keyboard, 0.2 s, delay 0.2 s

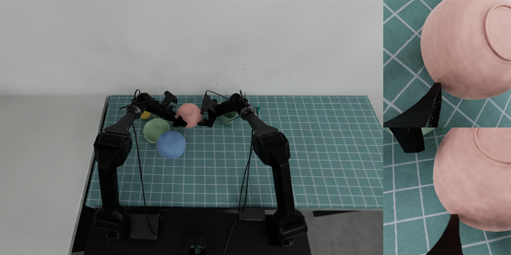R 42 885 523, -65 75 14, 20 0 98, 77. L -70 868 501, 63 77 7, 55 -38 -74, 100. Camera 947, -1 89 46, 100 1 0

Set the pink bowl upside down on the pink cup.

R> d4 r1 s2 x2 L> a5 r1
